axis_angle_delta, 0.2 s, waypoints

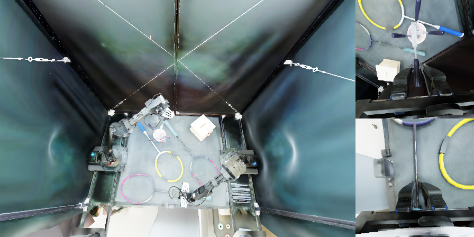R -238 -36 15, 6 54 -84, 99 -11 0, 7. L 244 64 291, -6 -1 -100, 56 83 -4, 17. Camera -234 -14 1242, 45 -1 -89, 2 -100 2

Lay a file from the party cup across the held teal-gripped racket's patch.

right position: 0.0 0.0 0.0; rotation: -0.43 -0.20 -0.88 0.1; gripper: 0.0
left position: -8.0 3.2 2.0; rotation: 0.28 0.87 0.41 12.2; gripper: 0.0
